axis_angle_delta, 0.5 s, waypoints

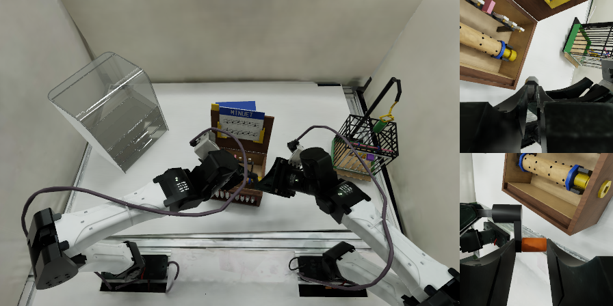R 208 -88 183, 45 68 -58, 11 -69 -72, 36. L 236 -25 227, 69 -40 -60, 20 -69 70, 10. Camera -80 2 882, 50 1 -87, 1 -100 -1

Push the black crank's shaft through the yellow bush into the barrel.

right position: -0.1 -0.4 -0.8; rotation: -0.92 0.15 -0.36 2.1; gripper: 0.0
left position: -1.5 1.7 1.0; rotation: 0.77 0.09 0.64 2.0; gripper: 3.8
